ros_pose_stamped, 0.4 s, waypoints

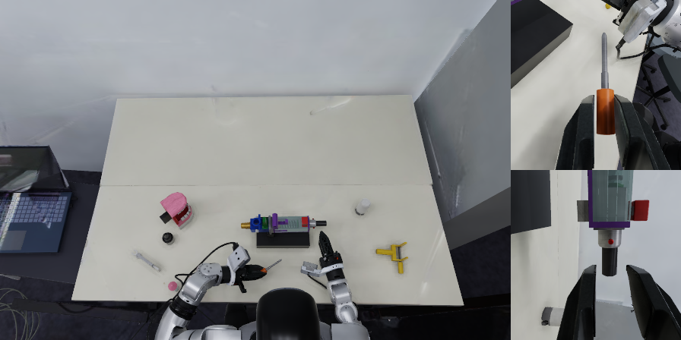R 288 -136 108, 98 21 -3, 1 9 100, 23. L 192 47 87, 13 -90 -41, -84 -32 44, 13. Camera -9 57 1138, 45 0 -89, -2 -100 -1
right_pose: {position: {x: 0.2882, y: -0.1358, z: 0.1080}, orientation: {x: 0.426, y: 0.576, z: 0.524, w: 0.461}}
right_gripper: {position: 0.0234}
left_pose: {position: {x: 0.1917, y: 0.0471, z: 0.0873}, orientation: {x: 0.752, y: -0.375, z: 0.307, w: 0.447}}
left_gripper: {position: 0.0133}

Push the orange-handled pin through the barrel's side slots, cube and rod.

right_pose: {position: {x: 0.2881, y: -0.1357, z: 0.1079}, orientation: {x: 0.425, y: 0.576, z: 0.524, w: 0.461}}
right_gripper: {position: 0.0230}
left_pose: {position: {x: 0.2045, y: 0.0328, z: 0.0936}, orientation: {x: 0.774, y: -0.077, z: 0.304, w: 0.549}}
left_gripper: {position: 0.0000}
